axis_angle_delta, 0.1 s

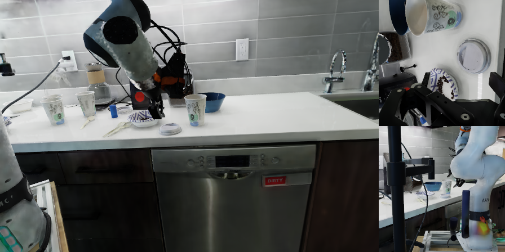R 471 112 121, 51 55 -67, -46 -49 -75, 89. Camera 132 -555 314, 52 78 -35, 82 -57 -7

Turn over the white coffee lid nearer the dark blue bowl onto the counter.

done
